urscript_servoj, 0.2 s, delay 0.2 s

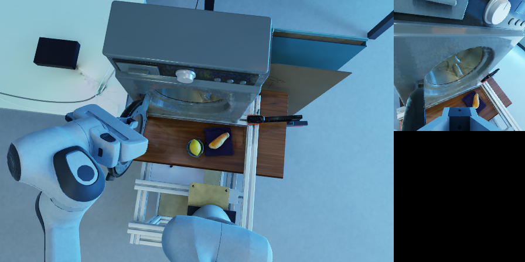R joints -6 -54 64 -151 2 120 109, 271 252 379, 48 -50 -72, -44 -85 29, 0. Camera 138 61 1081, 18 3 -98, 12 -99 0
servoj([-0.1091, -0.9350, 1.1125, -2.6356, 0.0432, 2.0960, 1.9010])
rq_move(255)

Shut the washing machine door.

servoj([-0.2323, -0.8704, 1.2771, -2.4585, 0.0598, 1.9916, 1.9826])
